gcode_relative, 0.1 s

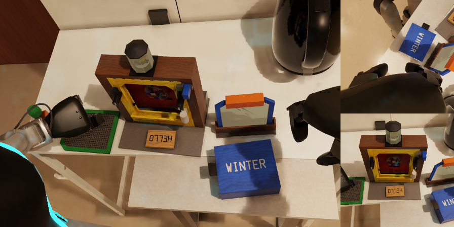R 253 -266 188, -25 25 -94, 74 67 -2, 33, tips -30 63 127, -28 104 123, -56 44 54. L 330 227 16, 49 19 -85, 37 -93 0, 0, tips 5 84 126, 0 88 128, 43 41 59. Camera 22 -196 708, 44 27 -86, 21 -96 -20

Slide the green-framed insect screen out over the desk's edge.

T1 G91 G1 X0.0 Y0.0 Z0.0 A0.0 B0.0 C0.0 S29.3
T2 G91 G1 X-5.7 Y-0.6 Z0.0
